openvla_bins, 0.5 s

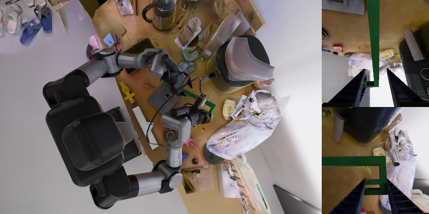R 243 27 1133, 63 -22 74, 74 43 -51, 46. L 149 -86 1164, 53 39 75, 54 -84 5, 51. Camera 1347, 1 -6 -100

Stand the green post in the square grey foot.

128 127 127 126 130 128 0 130 128 130 125 129 127 125
